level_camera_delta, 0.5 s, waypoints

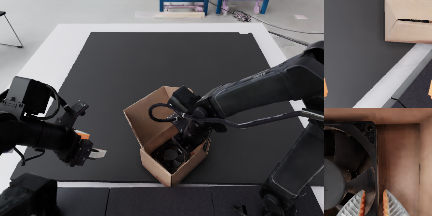R 66 585 423, -19 96 21, 74 0 67, 15. L -179 454 341, 57 73 37, 68 -17 -71, 82. Camera 624, -1 69 72, 100 1 0

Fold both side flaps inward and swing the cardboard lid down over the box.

R516390493500499501501 L500500500500500500499
